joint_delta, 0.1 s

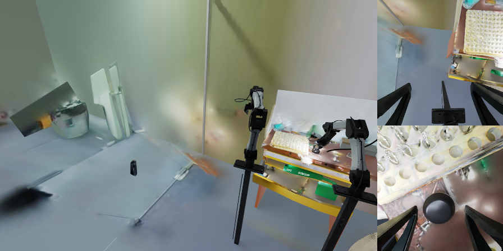R joints 14 128 100 -47 -14 -45, 466 -156 43, 18 30 -94, 86 -50 1, 78. L joints 14 76 99 -84 6 12, 274 359 326, 49 0 -87, 0 -100 0, 98. Camera -1213 213 866, 82 40 -42, 44 -90 0

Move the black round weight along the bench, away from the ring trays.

R499520496501501499491
